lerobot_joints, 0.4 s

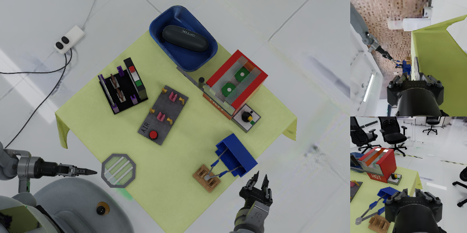R joints 21 19 -76 96 89 -24 4, 619 -336 192, 70 25 -67, 34 -94 -1, 22. L joints 50 -35 77 -97 43 31 -58, 246 53 26, 66 -75 -5, -1 5 -100, 32. Camera 361 -228 1448, 15 16 -98, 72 -69 0
{"right_j1.pos": 20.8, "right_j2.pos": 18.9, "right_j3.pos": -76.3, "right_j4.pos": 95.9, "right_j5.pos": 89.3, "right_j6.pos": -23.8, "right_j7.pos": 4.1, "right_grip.pos": 21, "left_j1.pos": 50.2, "left_j2.pos": -34.6, "left_j3.pos": 76.8, "left_j4.pos": -96.7, "left_j5.pos": 42.6, "left_j6.pos": 30.6, "left_j7.pos": -58.0, "left_grip.pos": 31}

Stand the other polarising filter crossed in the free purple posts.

{"right_j1.pos": 20.8, "right_j2.pos": 18.9, "right_j3.pos": -76.3, "right_j4.pos": 95.9, "right_j5.pos": 89.3, "right_j6.pos": -23.8, "right_j7.pos": 4.1, "right_grip.pos": 22, "left_j1.pos": 53.5, "left_j2.pos": -37.5, "left_j3.pos": 73.8, "left_j4.pos": -91.0, "left_j5.pos": 42.5, "left_j6.pos": 27.9, "left_j7.pos": -61.7, "left_grip.pos": 31}
